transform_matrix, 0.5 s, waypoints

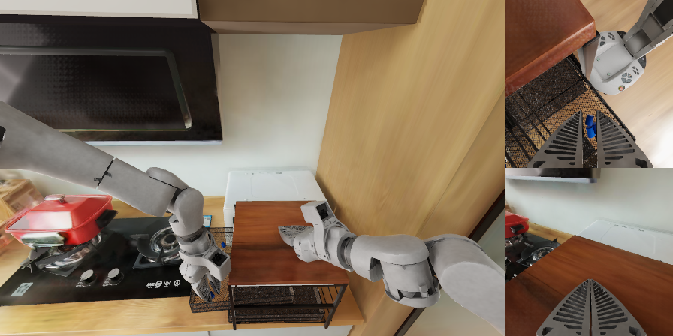R 493 -68 279, 72 42 -55, 51 -86 2, 0. L 389 139 128, -6 -12 -99, -83 56 -2, 23. Base. Camera 57 27 747, 87 -1 -50, 0 -100 1
right matrix: 0.468 0.510 0.722 0.493 0.293 -0.860 0.419 -0.068 0.834 0.015 -0.551 0.279; gripper: 0.000
left matrix: -0.554 -0.831 -0.055 0.389 -0.822 0.556 -0.122 0.139 0.132 -0.022 -0.991 0.128; gripper: 0.023
base: 0.000 0.000 0.000

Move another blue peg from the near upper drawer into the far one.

right matrix: 0.468 0.510 0.722 0.493 0.292 -0.860 0.418 -0.068 0.834 0.016 -0.552 0.279
left matrix: -0.562 -0.825 -0.057 0.388 -0.816 0.564 -0.125 0.137 0.135 -0.024 -0.991 0.127; gripper: 0.000
